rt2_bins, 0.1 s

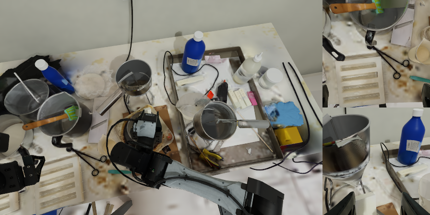R 382 -3 212, 93 -31 -19, -31 -95 2, 47. L 278 355 310, 46 -1 -89, -1 -100 1, 98. Camera 180 4 794, 35 -8 -93, -20 -98 1

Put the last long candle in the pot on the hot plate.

0 127 128 129 128 128 128 131 128 128 128 128 128 128 0
